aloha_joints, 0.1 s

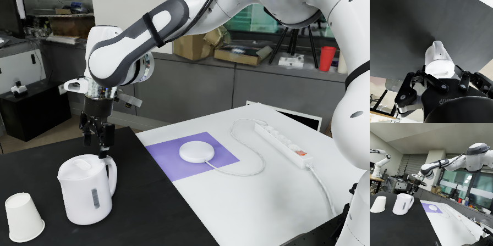R joints -15 51 45 -96 -27 134 -69, 614 306 192, -7 24 -97, -97 -23 1, 88. Camera -142 438 650, 78 -44 -45, -49 -87 0
[-0.270, 0.897, 0.784, -1.673, -0.465, 2.337, -1.198, 1.00]

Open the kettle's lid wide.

[-0.196, 0.874, 0.757, -1.677, -0.451, 2.343, -1.002, 1.00]
